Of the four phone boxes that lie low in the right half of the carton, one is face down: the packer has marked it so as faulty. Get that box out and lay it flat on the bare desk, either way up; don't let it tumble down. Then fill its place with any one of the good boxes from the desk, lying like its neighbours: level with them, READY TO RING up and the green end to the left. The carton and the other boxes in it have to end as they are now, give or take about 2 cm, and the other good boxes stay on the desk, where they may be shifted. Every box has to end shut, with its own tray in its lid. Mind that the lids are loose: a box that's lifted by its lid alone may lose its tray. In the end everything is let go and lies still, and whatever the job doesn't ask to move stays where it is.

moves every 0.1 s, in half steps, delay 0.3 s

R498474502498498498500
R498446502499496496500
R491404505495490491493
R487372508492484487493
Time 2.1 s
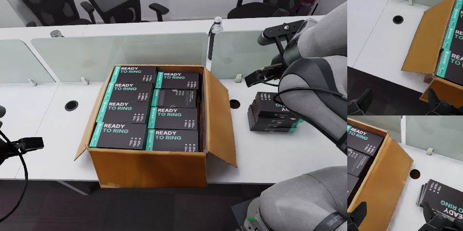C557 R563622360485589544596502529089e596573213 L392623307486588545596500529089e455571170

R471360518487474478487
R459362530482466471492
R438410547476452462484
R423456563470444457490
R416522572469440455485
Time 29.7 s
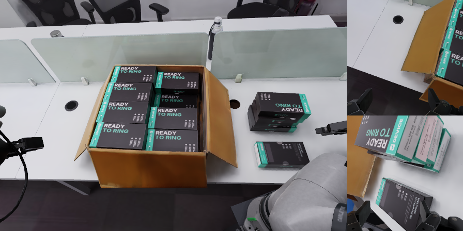C557 R631678344437576518576556534077e628575236 L392623307486588545596500529089e455571170

R526448557533440420500
R531446560524434425492
R535444562517428428500
R538444565510422435495
R542446571503418440500
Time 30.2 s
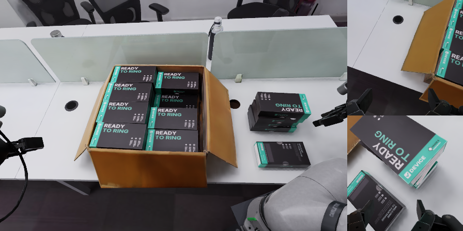C557 R631671353466592518575515565070e620568235 L392623307486588545596500529089e455571170

R545446578498414447500
R548448578491412454500
R551456573487414466500
R552468569486418474500
R551476548491442482500
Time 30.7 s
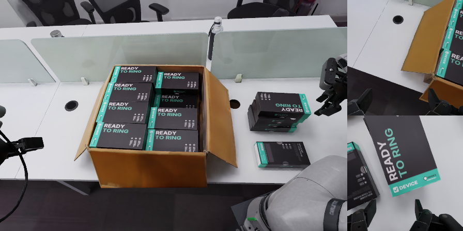C557 R632665365490599508534496594065e620562246 L392623307486588545596500529089e455571170

R546480529496466487500
R543480513499484492500
R538480506503492494500
R534482503503496496500
R530482505505496497500
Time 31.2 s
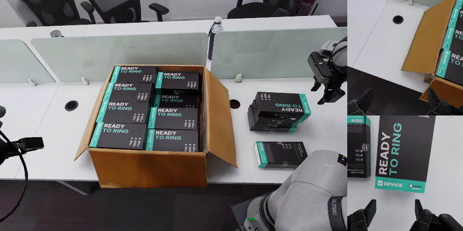C557 R634663373498600498501502600065e621559260 L392623307486588545596500529089e455571170

R527482506505496497500
R527482506505496497500
R525482506505496497500
R525482506505498497500
R525480508505498497500
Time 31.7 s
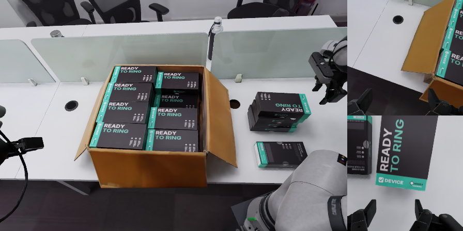C557 R635663373498600498500502600065e621559261 L392623307486588545596500529089e455571170

R525480508505498497500
R525480508505498497500
R525482506505498497500
R525482506505498497500
R521484505
R516486504
R516488504
R514488504
R514488504
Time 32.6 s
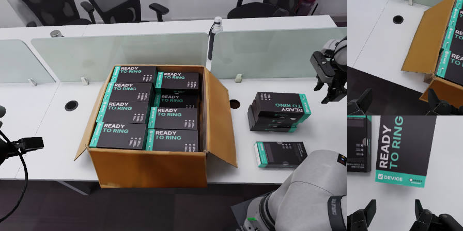C557 R637663373499600498500502600065e621559261 L392623307486588545596500529089e455571170

R514488504
R514488504
R514488504
R510488504
R506492503
R500494500
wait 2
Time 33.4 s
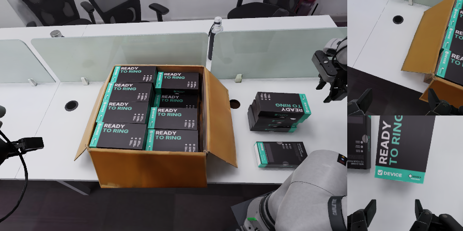C557 R639661373500600499499501600065e621559260 L392623307486588545596500529089e455571170

hold
hold
hold
hold
hold
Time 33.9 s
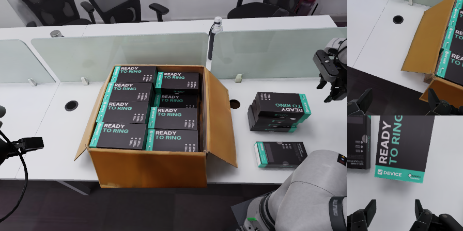C557 R639661373500600500499500600065e622560260 L392623307486588545596500529089e455571170

hold
hold
hold
hold
R502528500
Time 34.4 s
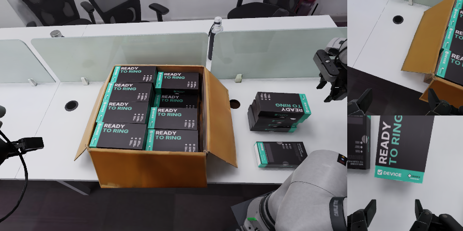C557 R639661374500600500498500600065e623560260 L392623307486588545596500529089e455571170

R504556501500502498500
R504582503
R501596508502504500500
R498594512
R500584514502506498500
R492562515501506496500
R482542513501506494500
R474524514503506494500
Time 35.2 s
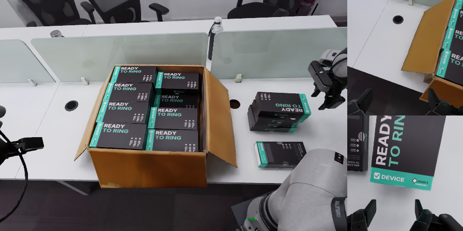C557 R638675372498600499498501600065e626562262 L392623307486588545596500529089e455571170

R470514513503506494500
R470510511503506494500
R466508511501506494500
R474506510501506494500
R472506512501506494500
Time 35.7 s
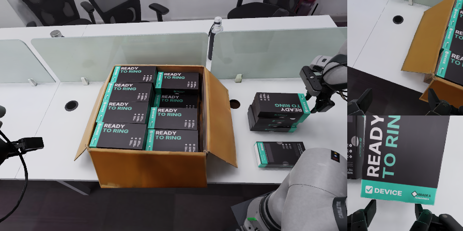C557 R633679374497600499498501600065e627562265 L392623307486588545596500529089e455571170

R474506510503506494500
R474506510503506494500
R480508509503504496500
R483508507503504496500
R482508509503506496500
